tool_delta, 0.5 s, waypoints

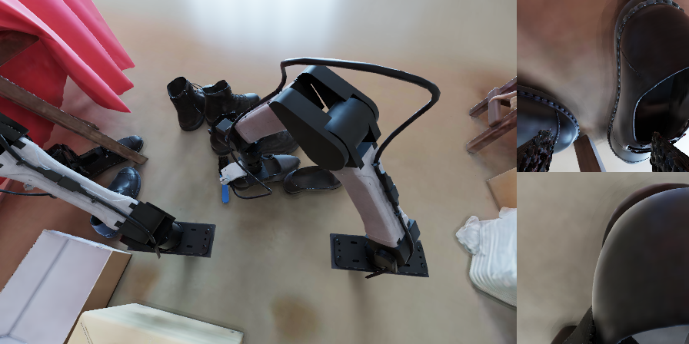R -37 645 289, 4 99 -11, -35 11 93, 5. L -611 610 335, 5 96 29, -59 -21 78, 63. Camera 719, -4 89 45, 100 4 0

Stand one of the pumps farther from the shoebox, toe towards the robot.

R498499474499499500495 L500500500500500500499
